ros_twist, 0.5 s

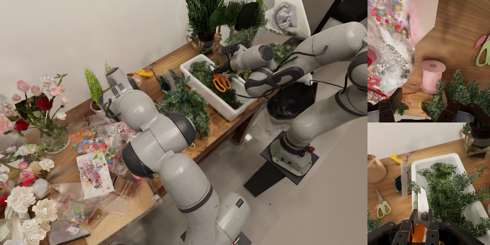R 531 -270 269, 67 -1 -75, -17 -97 -15, 22. L 608 158 122, -33 -17 -93, 29 -95 7, 71. Camera 37 413 1049, 40 -35 -85, -67 -74 0

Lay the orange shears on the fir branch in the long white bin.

right_twist: {linear: {x: -0.002, y: -0.074, z: -0.161}, angular: {x: -0.26, y: 0.47, z: 0.15}}
right_gripper: {position: 0.000}
left_twist: {linear: {x: 0.027, y: -0.019, z: -0.021}, angular: {x: 0.12, y: -0.01, z: -0.17}}
left_gripper: {position: 0.088}
